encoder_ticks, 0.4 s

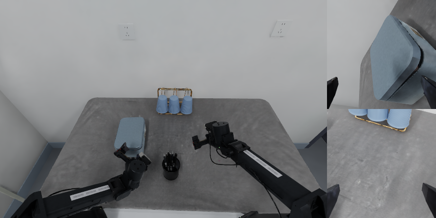R joints 23 75 55 -16 1 0, 368 -154 181, 72 30 -63, 38 -92 0, 98. L joints -50 61 23 12 -60 39, 286 197 160, 94 21 -25, -12 -51 -85, 98. Camera -121 15 854, 71 4 -71, 3 -100 -2
2305,2897,2668,1861,2055,2044,98,1484,2744,2315,2187,1371,2491,98

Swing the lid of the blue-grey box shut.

2305,2897,2668,1861,2055,2044,99,1468,2726,2325,2137,1352,2471,99
